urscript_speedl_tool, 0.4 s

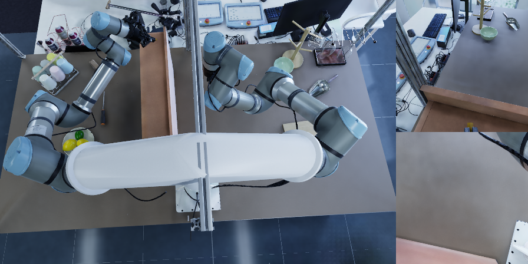R 54 1080 575, 1 100 0, 30 -1 -95, 48. L -241 1155 874, 62 75 25, 34 3 -94, 6. Camera 1633, 0 95 31, 100 0 0

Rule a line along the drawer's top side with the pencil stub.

speedl(in_tool([0.000, 0.000, 0.000, 0.00, 0.00, 0.00]), a=5) # right
rq_move(115) # right
speedl(in_tool([-0.009, 0.034, -0.009, -0.05, -0.05, 0.01]), a=5) # left
rq_move(255) # left
